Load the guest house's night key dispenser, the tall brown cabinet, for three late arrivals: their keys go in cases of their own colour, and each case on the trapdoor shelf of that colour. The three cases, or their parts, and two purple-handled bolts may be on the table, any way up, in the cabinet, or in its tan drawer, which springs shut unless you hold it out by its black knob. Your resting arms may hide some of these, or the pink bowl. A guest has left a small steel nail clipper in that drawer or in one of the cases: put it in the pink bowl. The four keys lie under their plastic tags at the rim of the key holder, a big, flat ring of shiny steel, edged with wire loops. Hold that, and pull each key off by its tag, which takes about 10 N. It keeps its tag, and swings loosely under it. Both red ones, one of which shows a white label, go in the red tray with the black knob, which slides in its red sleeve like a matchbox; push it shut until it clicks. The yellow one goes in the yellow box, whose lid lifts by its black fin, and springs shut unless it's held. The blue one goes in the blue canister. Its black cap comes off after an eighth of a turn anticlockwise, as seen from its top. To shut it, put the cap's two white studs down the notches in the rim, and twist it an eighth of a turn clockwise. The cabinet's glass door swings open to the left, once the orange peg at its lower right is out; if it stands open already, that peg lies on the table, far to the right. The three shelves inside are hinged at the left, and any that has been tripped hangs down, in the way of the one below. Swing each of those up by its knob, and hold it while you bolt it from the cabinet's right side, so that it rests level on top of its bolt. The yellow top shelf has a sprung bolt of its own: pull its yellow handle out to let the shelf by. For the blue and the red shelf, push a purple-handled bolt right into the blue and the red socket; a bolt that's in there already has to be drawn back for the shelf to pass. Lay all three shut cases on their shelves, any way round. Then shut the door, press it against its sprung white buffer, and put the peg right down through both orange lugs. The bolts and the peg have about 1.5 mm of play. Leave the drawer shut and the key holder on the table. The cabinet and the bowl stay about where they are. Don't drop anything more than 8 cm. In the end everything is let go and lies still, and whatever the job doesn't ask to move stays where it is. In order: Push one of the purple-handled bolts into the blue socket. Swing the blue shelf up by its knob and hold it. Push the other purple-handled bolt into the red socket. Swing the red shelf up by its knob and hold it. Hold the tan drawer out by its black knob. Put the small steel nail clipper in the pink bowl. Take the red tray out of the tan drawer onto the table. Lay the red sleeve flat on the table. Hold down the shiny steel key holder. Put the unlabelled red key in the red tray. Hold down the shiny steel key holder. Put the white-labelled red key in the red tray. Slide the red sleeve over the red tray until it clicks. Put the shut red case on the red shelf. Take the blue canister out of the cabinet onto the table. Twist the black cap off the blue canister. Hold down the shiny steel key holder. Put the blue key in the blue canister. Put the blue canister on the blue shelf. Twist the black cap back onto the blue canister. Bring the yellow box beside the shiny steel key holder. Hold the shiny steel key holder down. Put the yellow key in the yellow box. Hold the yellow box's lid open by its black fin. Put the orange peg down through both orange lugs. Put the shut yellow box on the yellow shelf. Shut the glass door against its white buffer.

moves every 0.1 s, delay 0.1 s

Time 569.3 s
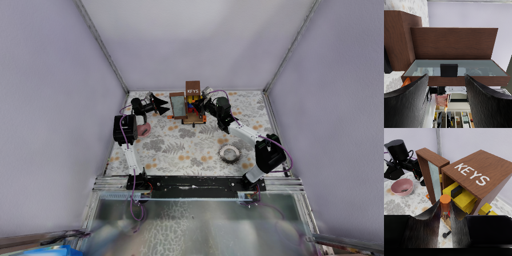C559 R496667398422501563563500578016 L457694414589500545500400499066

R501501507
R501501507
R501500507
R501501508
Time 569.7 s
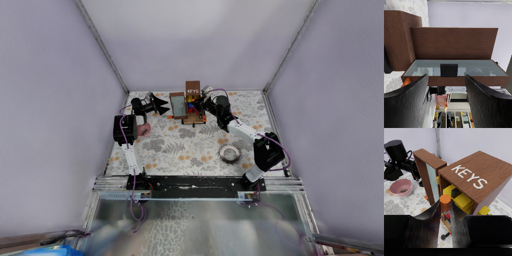C559 R496667400422501563563500578016 L457694414589500545500400499066

R501501508
R501500507
R502500504
R502500502
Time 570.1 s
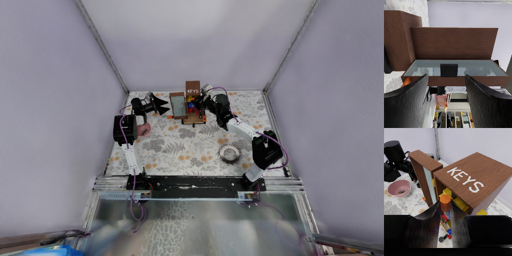C559 R496667402422501563563500578016 L457694414589500545500400499066

R502501500
R502501500
R502501500
hold
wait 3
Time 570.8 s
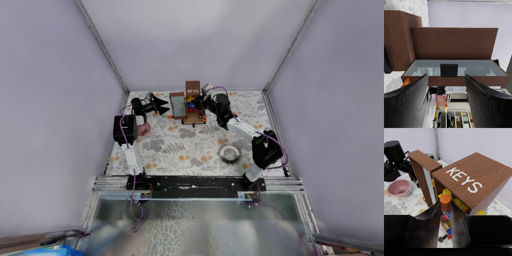C559 R496667403422501562562500578016 L457694414589500545500400499066

hold
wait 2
R499503485
R499506470
R499507468
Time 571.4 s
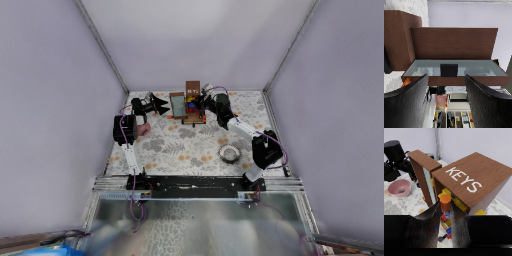C559 R496668402422501562562500578016 L457694414589500545500400499066

R505503464
R510507466
R525514476500503500490
R534514485502505501490
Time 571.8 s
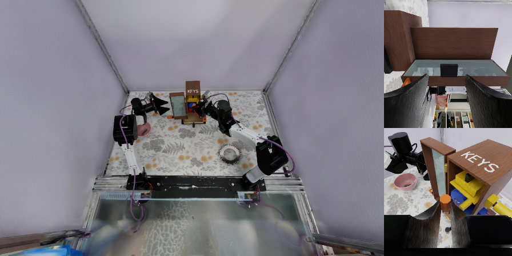C559 R498672393421504561561501579016 L457694414589500545500400499066

R539512493503506502490
R541515498504506502490
R539517498504505502490
R532515495505503502490
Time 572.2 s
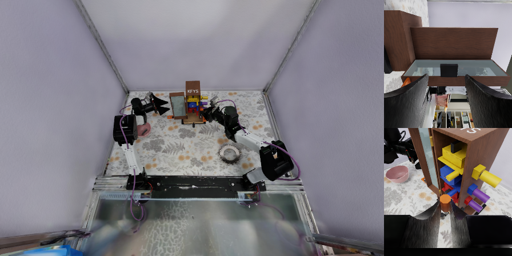C559 R510680392426506567567502574016 L457694414589500545500400499066

R528516498505504502490 L504500501
R525517502506504502490 L508500501
R523518505506505502490 L511500502
R521522507504505501490 L511500502
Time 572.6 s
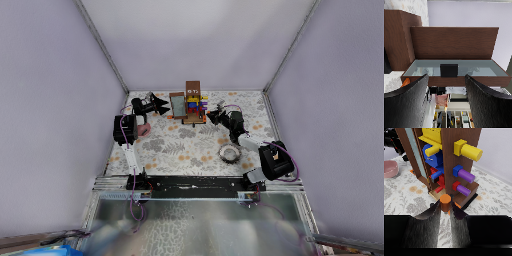C559 R520687393430504571571501570016 L458694413590500544500400499066

R518523507503505501490 L509499503
R514518505503504501490 L506499504
R512512504504503501490 L505499505500498500500
R510509502504503501490 L503499505
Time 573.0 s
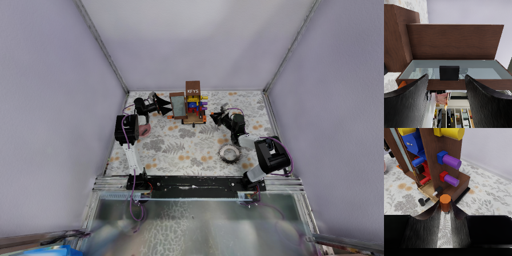C559 R526695396434504575575501566016 L462694413591500542500400499066

R508508501503503500490 L502499505
R506508499503502500490 L502499505
R504506498 L505499505
R504504498 L507499504500499500500
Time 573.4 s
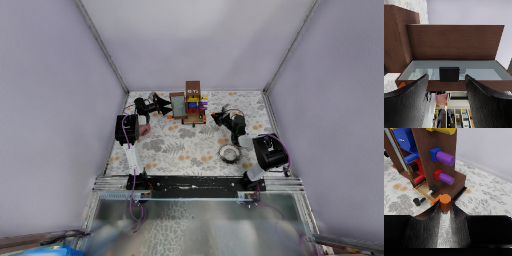C559 R528697398436502577577500564016 L463694413591500542500400499066

R503503497 L509499504
R502502497 L508498505
R501503496 L505498506
R501503496 L501498506
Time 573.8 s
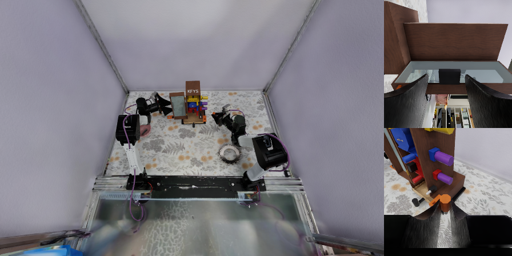C559 R529697398436501577577500564016 L465694412591500541500400499066

R502503496 L499498506
R501503496 L499498506
R501503496 L500498506
R502503496 L500498506
R501503496 L499498506
R502503496 L499498506
R501503496 L499498506
R501503496 L499498506
R501503496 L499498506
R502503496 L499498505
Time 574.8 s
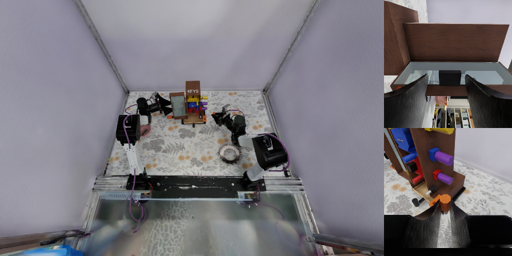C559 R529697398436501577577500564016 L466694413591500542500400500066

R501503496 L500498504
R501503497 L500497503
R501502497 L500497503
R501502497 L500497503
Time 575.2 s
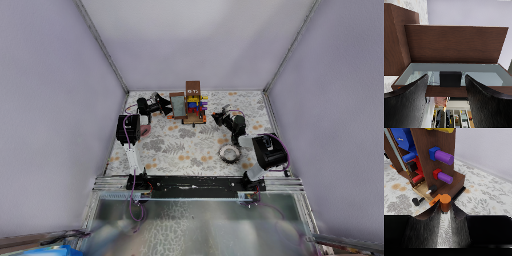C559 R529697398436501577577500564016 L466695413590500543500400501066

R501502497 L500497502
R501502497 L500497502
R501502497 L500497502
R501502497 L500497502
R501502497 L500497502
R501502497 L500497502
R501502498 L500497502
L500498501
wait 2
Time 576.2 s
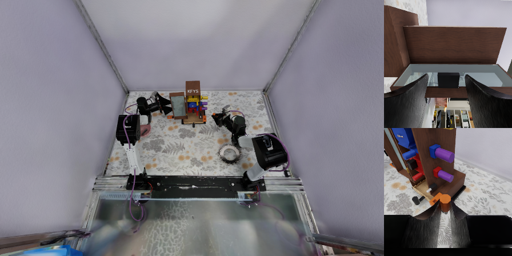C559 R529698397436502577577500564016 L466694414590500543500400500066

hold
hold
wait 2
L500500500501500500495
L500500500501500500495
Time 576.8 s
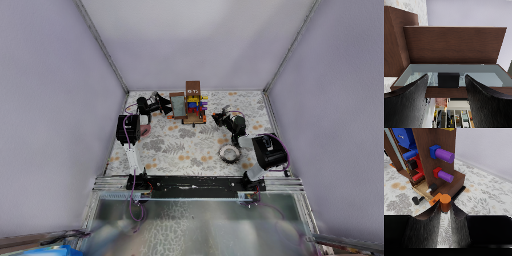C559 R529698397436501577577499564016 L466694414590500543500400500065

L500500500501500500490
L500500500501500500490
L500500500501500500490
L500500500501500500490
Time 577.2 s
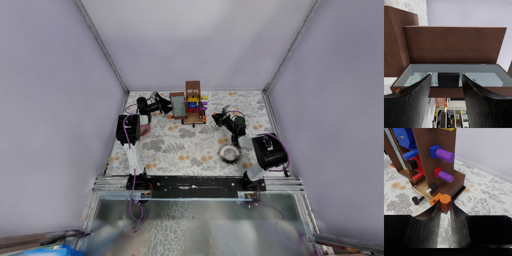C559 R529698397436501577577499564016 L466694414590500543500400500053

L500500500501500500490
L500500500500500500490
L500501500500500500490
L500501500500500500490
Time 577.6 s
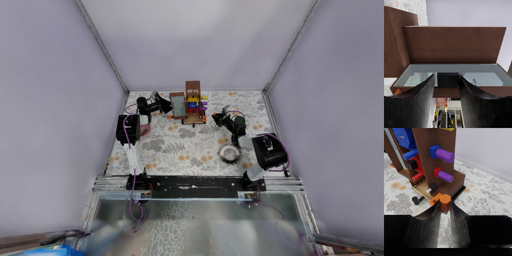C559 R529698397436501577577499564016 L466693414590500543500400498040

L500503500499500500490
L500503500498500500490
L500503500498500500495
L500503500498500500495
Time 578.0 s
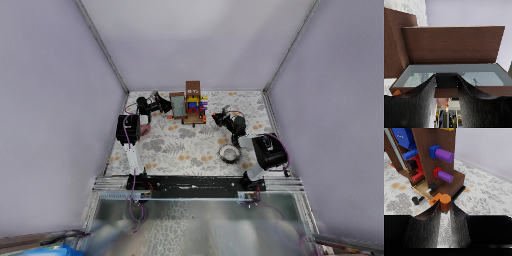C559 R529698397436501577577499564016 L466693414590499543500400497037

L500504500498500500495
L500504500498500500505
L496505491
L492506483497500500500
L492506475497498499500
L491506469497497499500
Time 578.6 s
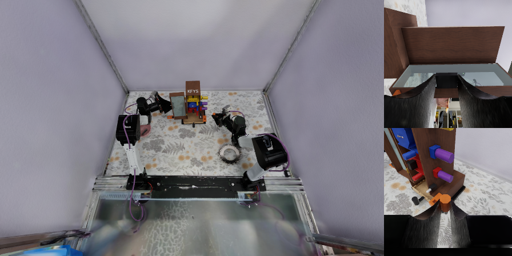C559 R529698397436501577577499564016 L465693413589499545500400497037

L494506458497495500500
L499506451498493500500
L504507447498489500500
L509506449499487500500
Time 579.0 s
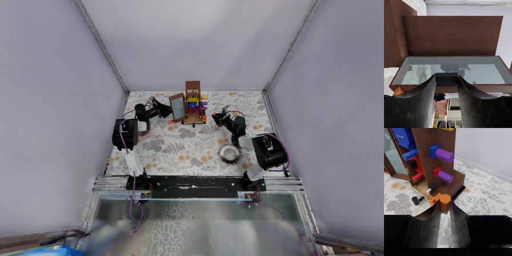C559 R529698397436501577577499564016 L464693404584499553499400499036

L515506453499486500500
L519506457498485500500
L525506460498484500500
L530506463498484500500
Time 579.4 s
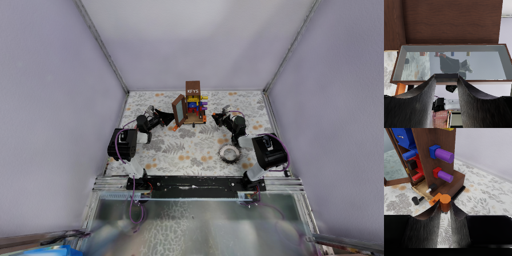C559 R529698397436501577577499564016 L468693391573499568500400498036

L536507469498484500500
L539508474497484500500
L541505486498483499500
L538501496498481499500
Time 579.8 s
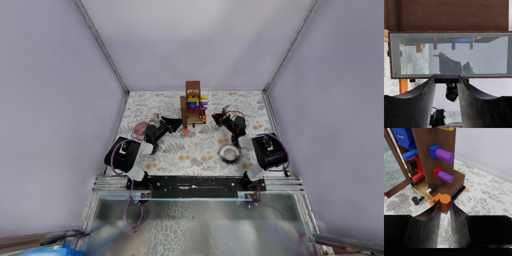C559 R529698397436501577577499564016 L481693382562499578501400498036

L523501501498484499500
L523502506498484499500
L528502508498484498500
L533502513498483498500
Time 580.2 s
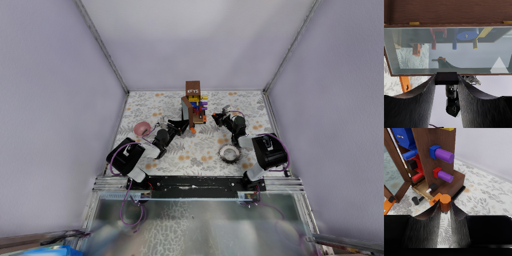C559 R529698397436501577577499564016 L490693381548499587501400498036

L529502516498483498500
L521502516498485499500
L510503512498489499500
L507503511499491499500
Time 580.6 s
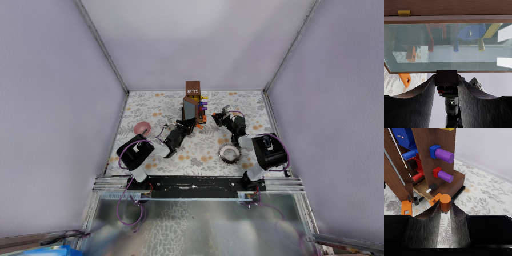C559 R529698397436501577577499564016 L500693385535499594502400498036

L506503511499493499500
L509502511499494499500
L507503511499494499500
L506503510499495499500
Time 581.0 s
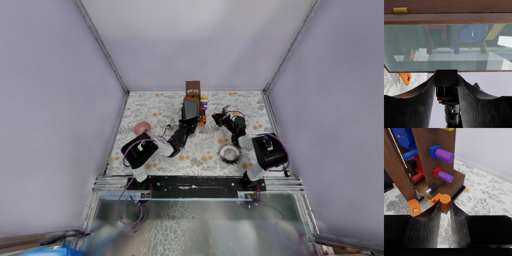C559 R529698397436501577577499564016 L503693387529499596501400498036

L506502510499495499500
L506502510499495499500
L505502509499496499500
L503503507499497499500
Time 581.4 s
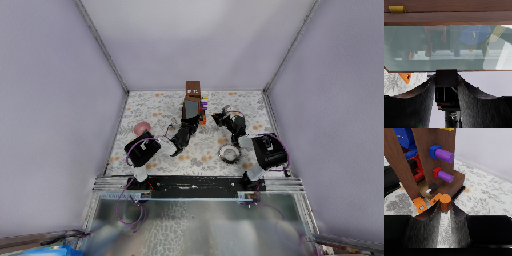C559 R529698397436501577577499564016 L505693389524499597502400498036

L502503505
L501503504
L501502503
L500503503
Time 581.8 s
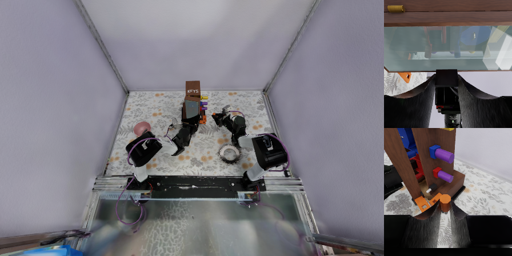C559 R529698397436501577577499564016 L506693390522499597501400498036

L500502503
L500503503
L500503503
L500502503
L500503503
L500503503
L500503503
L500503503
L500503503
L500503503
L500503502
L500503501
L499502501
L499502501
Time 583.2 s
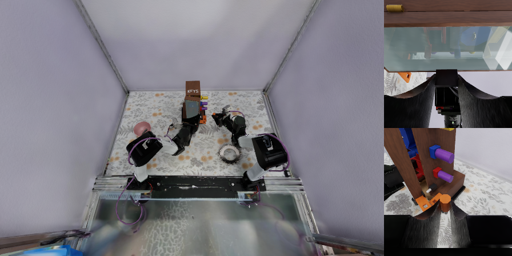C559 R529698397436501577577499564016 L506693391522498598501400498036

L499503501
L499503501
L499503501
L499502501
L499502501
L499502501
R486497504 L498502504
R473495508501499501490 L498502507499499500500
R465493511 L497502509
R464493515 L496502510499498500500
R477498516 L495502508
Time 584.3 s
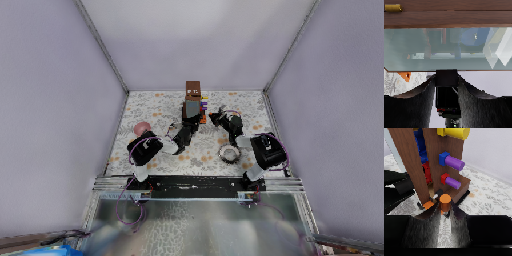C559 R522695397435499576576498565016 L507693392522498598501400498036

R487509514498502500490 L495502509
R491516512497502499490 L495502509500497500500
R491519510497502499490 L494502510
R490514509 L494502510500497500500
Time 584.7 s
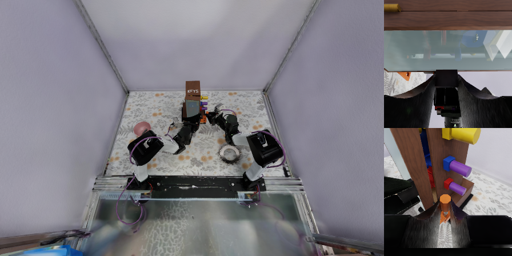C559 R518697399435501576576499565016 L507693393522498598501400498036

R490507509 L493502510500497501500
R491503509 L493502509500497501500
R493502508 L493501511500497501500
R494500507 L493501514500496501500
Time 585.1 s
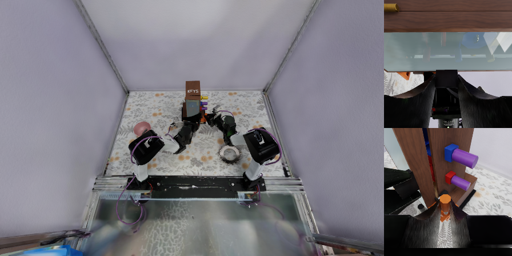C559 R516702400436503577577500564016 L508693393522498598501400498036

R496499507 L493501515500496501500
R496499506 L492501513500496501500
R496500506 L491501511500496501500
R496501506 L490501509500496501500
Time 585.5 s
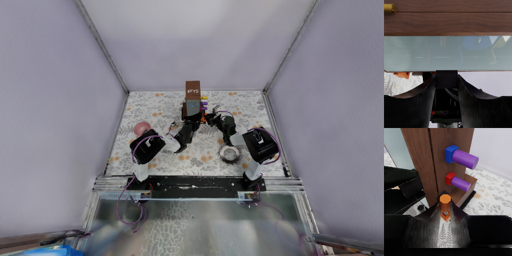C559 R516701400436501577577499564016 L508693395521498598500400498036

R496502506 L490501509500496501500
R496502506 L490501509500496501500
R496502506 L490501509500497501500
R496502506 L490501508500497501500
R496502506 L490501508500496501500
R496502506 L490501508500496501500
R496501505 L490501508500496501500
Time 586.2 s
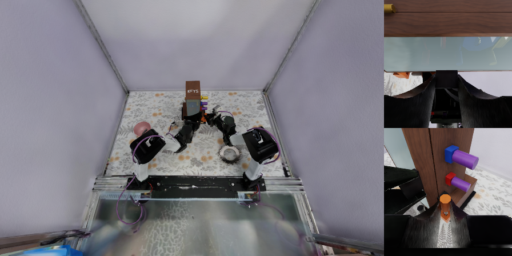C559 R516702400436501577577499564016 L508693395521498598500400498036

R497497504 L490501508500496501500
R498495502 L490501508500496501500
R499496501 L490501508500496501500
R499497501 L490501508500496501500
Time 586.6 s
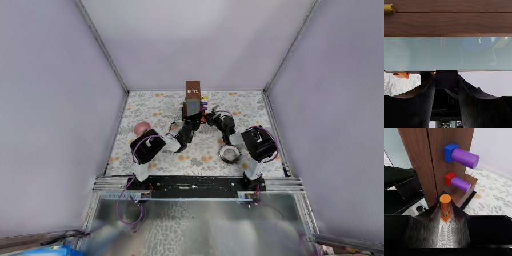C559 R516702401436501577577499564016 L508693395521498598500400498036

R499497501 L490501508500496501500
R499497501 L490501508500496501500
R499497501 L490501508500496501500
R499497501 L490501507500496501500
R499497501 L490501507500496501500
R499497501 L490501507500496501500
R499498500 L490501507500496501500
L490501507500496501500
L490501507500497501500
L490501507500497501500
R500503499 L490501507500496501500
